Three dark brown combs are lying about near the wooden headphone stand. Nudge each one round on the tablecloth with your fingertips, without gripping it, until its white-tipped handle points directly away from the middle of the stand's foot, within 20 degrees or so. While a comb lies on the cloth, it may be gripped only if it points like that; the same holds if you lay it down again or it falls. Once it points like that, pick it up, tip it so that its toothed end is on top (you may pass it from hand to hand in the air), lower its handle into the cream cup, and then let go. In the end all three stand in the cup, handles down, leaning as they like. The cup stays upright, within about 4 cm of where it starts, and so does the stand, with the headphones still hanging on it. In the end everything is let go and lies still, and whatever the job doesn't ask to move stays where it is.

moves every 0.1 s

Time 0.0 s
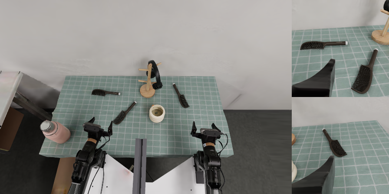C562 R585722326506534594600503493100 L444724330518535592598503480100

L501498502498501500460
L503496503496501500460
L508493510490503500460
L513490517485505499460
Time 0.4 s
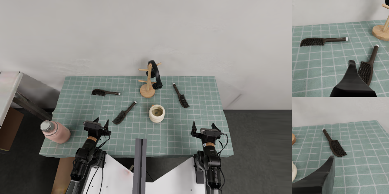C562 R585722326506534594600503493100 L444725332518543588598503478045

L520495524481506499460
L524500529480507499463
L529512531479507501479
L532520531478506502500
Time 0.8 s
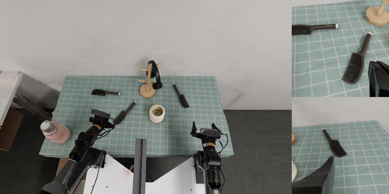C562 R585722326506534594600503493100 L452727339524565572595499470000

L535529532479506503500
L537533533479506504500
L542537536481506504500
L546540538483506504500
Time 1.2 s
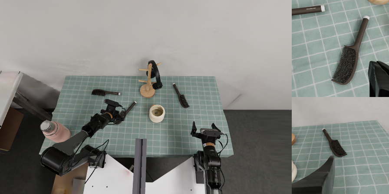C562 R585722326506535594600503493100 L464739349522583551593497464000

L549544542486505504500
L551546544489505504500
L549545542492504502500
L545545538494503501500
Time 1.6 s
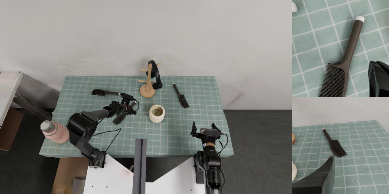C562 R585722326506535594600503493100 L479755362519591538591498459000

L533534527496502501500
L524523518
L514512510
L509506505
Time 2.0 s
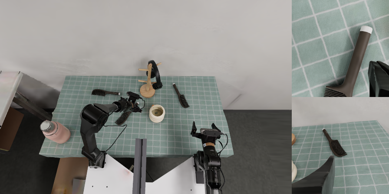C562 R585722326506535594600503493100 L485763367518592535591498458000

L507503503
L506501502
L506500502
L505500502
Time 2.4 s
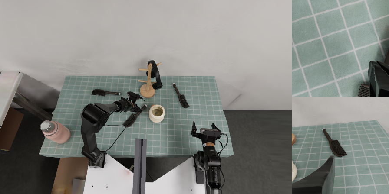C562 R585722326506535594600503493100 L485763367518592535591498458000

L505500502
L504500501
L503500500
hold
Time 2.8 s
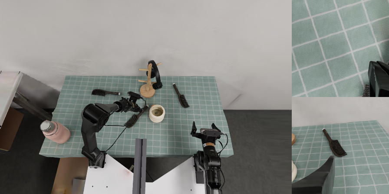C562 R585722326506535594600503493100 L487763367519592535591497458000

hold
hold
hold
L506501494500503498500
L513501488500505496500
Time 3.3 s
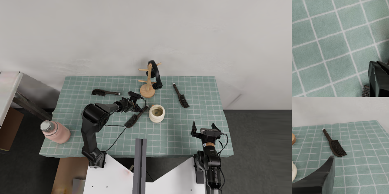C562 R585722326506535594600503493100 L488763367520591535590496457000

L524502472502509493500
L532503458504511490500
L528500455507510491500
L521496460510509493500
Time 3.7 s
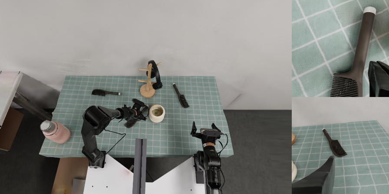C562 R585722326506535594600503493100 L497765354533588535584489446000

L510501475511505497500
L503507487510502500500
L500516499506499501500
L500524503503499502500
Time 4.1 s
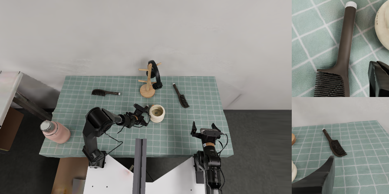C562 R585722326506535594600503493100 L500767350536583542582493443000

L496522506
L494514509
L487505517501499502500
L479501524501498503500
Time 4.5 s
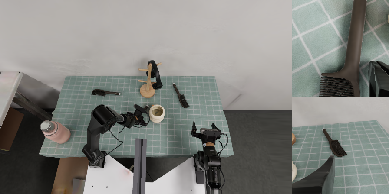C562 R585722326506535594600503493100 L498772353535583543582495443000

L472500525500496505500
L467502522498497507500
L464503517496497509500
L462503513495496509500
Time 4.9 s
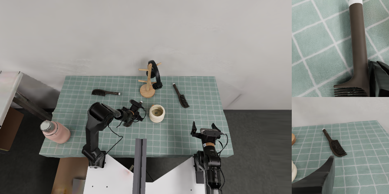C562 R585722326506535594600503493100 L489772361528586544584500446000

L465502510495496507500
L469500508495496505500
L485498515494497501500
L497498520492498499500
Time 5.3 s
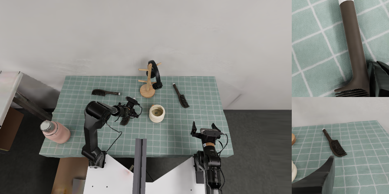C562 R585722326506535594600503493100 L482772367522589541586502449000

L506497528492499497500
L509500531491500498500
L506502524493501499500
L503503516495500500500
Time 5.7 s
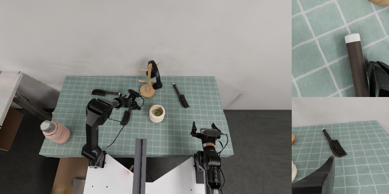C562 R585722326506535594600503493100 L485772377525590536586497449000

L499503506496500501500
L498503501497499501500
L496502499
L496502498
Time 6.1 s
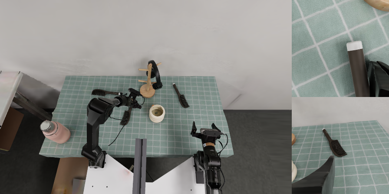C562 R585722326506535594600503493100 L486772379524591535586497449000

L497502497
L497502497
L497502497
L497501498
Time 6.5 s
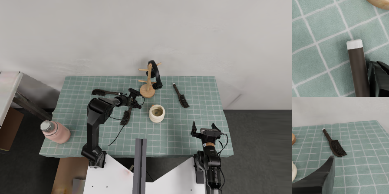C562 R585722326506535594600503493100 L486772378524591534586497449000

L498501499
hold
hold
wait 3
L500500503500504501500
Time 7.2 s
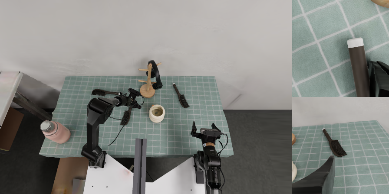C562 R585722326506535594600503493100 L485772378523591533586496450000

L500500507500507503500
L492500513500510507500
L483500516500510509500
L469500512500507510500
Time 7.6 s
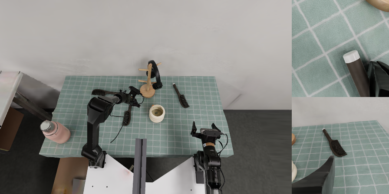C562 R585722326506535594600503493100 L483772383520593532581502442000

L460501507499503509500
L456502497498501508500
L456501489497500507500
L460500478496500506500
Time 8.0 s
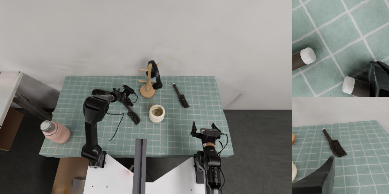C562 R585722326506535594600503493100 L469773383513595530581507442000

L463500471496501505500
L470500463495501504500
L475500460495502504500
L485500457495502503500
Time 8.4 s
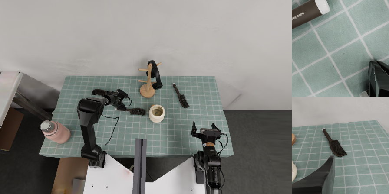C562 R585722326506535594600503493100 L458773372508597524581508442000

L491500455496502502500
L502500455496501501500
L510500455497500500500
L517496461497500500500
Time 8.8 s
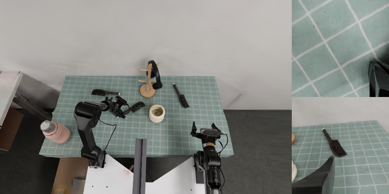C562 R585722326506535594600503493100 L458773358506598518580506441000

L519493466497501500500
L518483483
L516476495
L520475509497500501540
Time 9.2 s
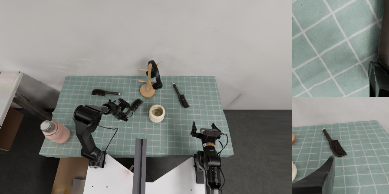C562 R585722326506535594600503493100 L463769354506598517580505440005

L525477520494500502540
L527484522488500505531
L524493517482500507511
L518500506482499507500
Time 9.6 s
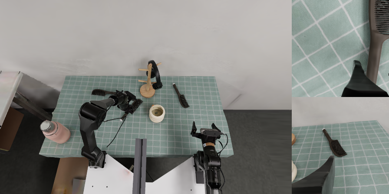C562 R585722326506535594600503493100 L471764362500600506579504439041

L513501499485499505500
L508501495490500503500
L506501495494500501500
L504500495496500500500
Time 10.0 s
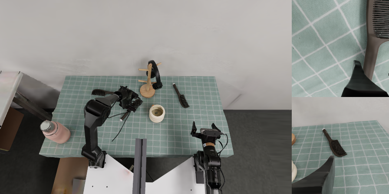C562 R585722326506535594600503493100 L472764363495600496580502440041

L504500496
L504500496
L504500497
L503501497
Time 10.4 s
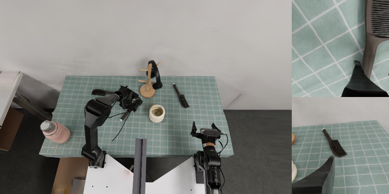C562 R585722326506535594600503493100 L473764362495600495580501440041

L503500498
hold
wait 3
L500503502
L500506503
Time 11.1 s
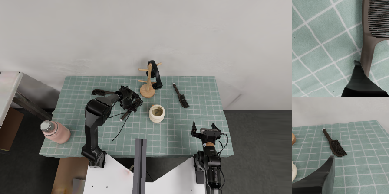C562 R585722326506535594600503493100 L473764362495600494580500440041

L500513505501499500500
L500518507501498500500
L500521508
L500521508502498499500
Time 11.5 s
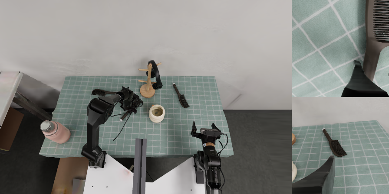C562 R585722326506535594600503493100 L473770362494600492580500440041

L499515507503498499500
L498510506503498499500
L498506504502498500495
L497505502501498500495
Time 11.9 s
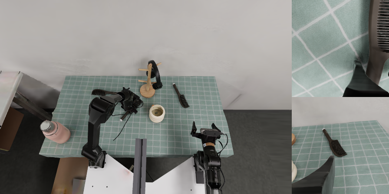C562 R585722326506535594600503493100 L474773363495600493580500440038

L497504501501498500493
L497502502501498500493
L497502502501498500493
L497502502501498500493
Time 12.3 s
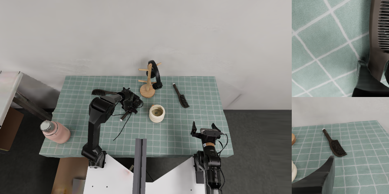C562 R585722326506535594600503493100 L474773363495600493580500440028

L496502502501498500493
L497501501501499500493
L498501500500500500493
L499501500500500500493
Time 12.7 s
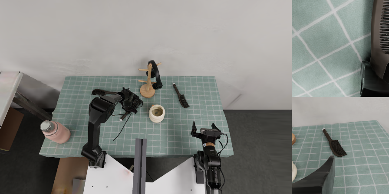C562 R585722326506535594600503493100 L474774363496600494581500441020

L499500500500500500493
L499500499500500500495
L499494499500500500493
L500488500
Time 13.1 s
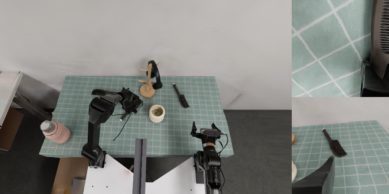C562 R585722326506535594600503493100 L474774363496600494581500441020

L505472495503503498490
L511455492506505496490
L525443481513511490490
L540439472519516484490
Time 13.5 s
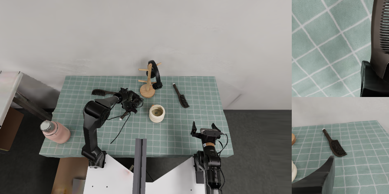C562 R585722326506535594600503493100 L477761359501600502578500437019

L553436473525516477490
L560433482529514472490
L563428497532508468490
L563424507532503466490
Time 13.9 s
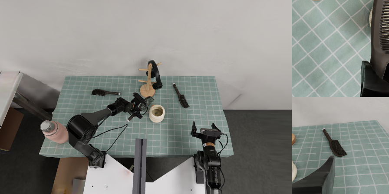C562 R585722326506535594600503493100 L494742353532591528568498427019

L562426517531499466490
L561428522531497466490
L558441523528496469490
L556451523526494471490
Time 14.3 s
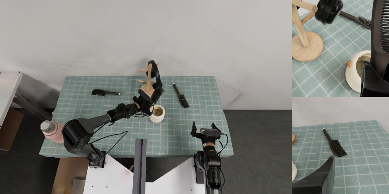C562 R585722326506535594600503493100 L513723359559561553569497427019

L553471522521492475490
L550489522518491479490
L538497517513493485490
L529496513510495488490
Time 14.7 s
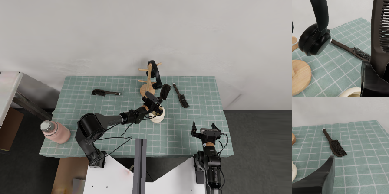C562 R585722326506535594600503493100 L528724364564540565573495432019

L518491508507497492490
L512489505505498494490
L508488503503499495490
L507488503502499496490
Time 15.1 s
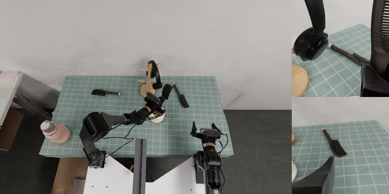C562 R585722326506535594600503493100 L530724365564536568574494433019

L506489502502500496490
L506489502502500497490
L505491501
L504494500
